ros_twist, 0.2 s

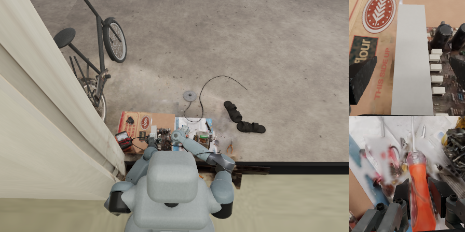R 560 -104 82, 41 -24 -88, -56 -83 -4, 26. L 547 157 103, 77 5 -64, 8 -100 1, 86. Camera -119 9 1451, 54 -1 -84, 2 -100 3

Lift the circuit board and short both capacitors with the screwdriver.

right_twist: {linear: {x: 0.000, y: 0.000, z: 0.000}, angular: {x: 0.00, y: 0.00, z: 0.00}}
right_gripper: {position: 0.000}
left_twist: {linear: {x: 0.019, y: -0.001, z: -0.048}, angular: {x: 0.02, y: -0.05, z: -0.02}}
left_gripper: {position: 0.079}
